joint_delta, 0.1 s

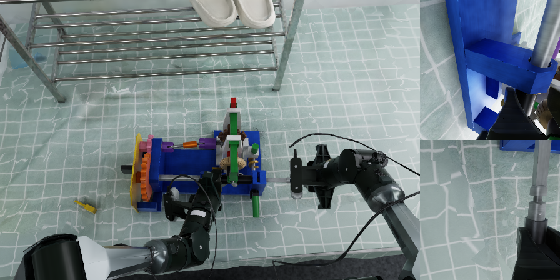R joints 6 78 -44 13 47 -90, 256 -245 87, 22 15 -96, 97 -7 21, 20. L joints -70 100 -45 -80 -45 -58, 266 -22 87, 80 -30 -52, 54 -3 84, 38. Camera -8 -1 899, 43 -1 -90, -5 -100 -1

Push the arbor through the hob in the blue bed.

R500501500500500500480 L500500500500500500501
